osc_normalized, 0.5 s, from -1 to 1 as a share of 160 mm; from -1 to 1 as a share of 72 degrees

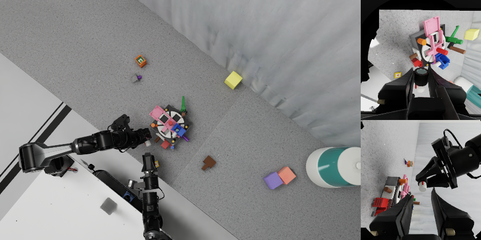R 266 -28 150, 72 69 -6, 0 9 100, 35. L 316 29 149, 43 -31 -85, 77 -35 53, 27. Camera 274 -165 1503, 13 9 -99, 61 -79 1

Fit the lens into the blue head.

[0.229, -0.301, -0.057, 0.055, 0.152, -0.170, 0.30, -0.002, -0.001, 0.017, 0.141, -0.094, -0.163, 1.00]
